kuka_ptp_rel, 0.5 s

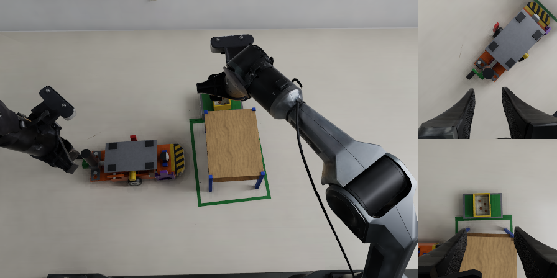R joints 35 116 -102 -13 62 34, 423 -62 176, 40 3 -92, 9 -100 1, 64. L joints 8 86 -59 -14 63 56, 288 293 173, 19 -19 -96, -67 -74 1, 37. Camera 3 3 850, 41 -1 -91, -2 -100 0

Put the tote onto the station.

R: PTP_REL {A1 0.03, A2 -0.10, A3 0.23, A4 -0.11, A5 -0.16, A6 0.17}
R: GRIP(64.0)
L: GRIP(36.9)
